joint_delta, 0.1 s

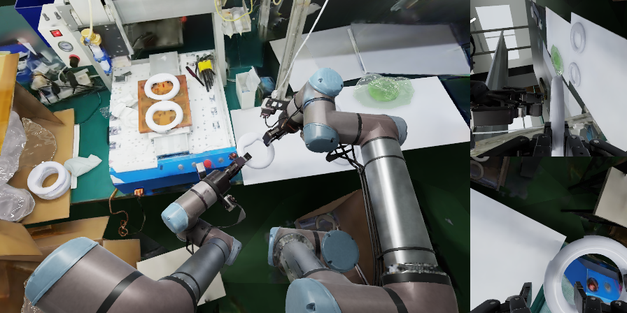R joints 54 -111 120 -98 -72 -39, 396 -328 254, 18 25 -95, -9 97 24, 52. L joints 30 -64 126 -229 -104 -74, 384 -216 248, 27 -94 -21, 14 26 -96, 13. Camera 93 -1 1033, 36 -22 -91, -51 -86 0

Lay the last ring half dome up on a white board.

R510510526462501510501 L500500500500500500487
